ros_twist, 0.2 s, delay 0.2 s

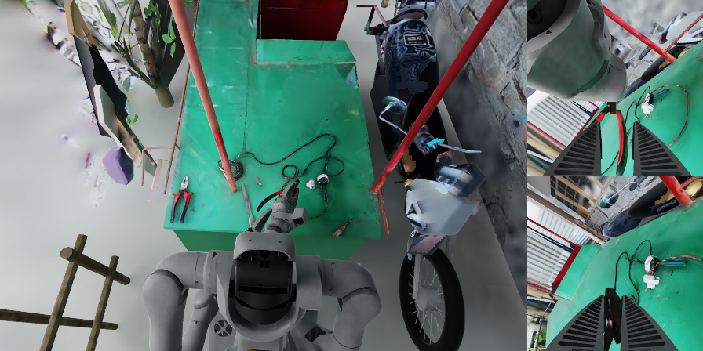R 415 -103 153, 89 -30 -35, -45 -43 -79, 23. L 305 -22 125, 86 -52 2, -29 -51 -81, 46. Camera -158 -4 1291, 48 2 -88, 5 -100 1

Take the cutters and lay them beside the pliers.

right_twist: {linear: {x: -0.001, y: 0.002, z: 0.001}, angular: {x: 0.01, y: 0.00, z: -0.01}}
right_gripper: {position: 0.000}
left_twist: {linear: {x: 0.002, y: 0.001, z: -0.001}, angular: {x: 0.00, y: 0.00, z: 0.00}}
left_gripper: {position: 0.048}
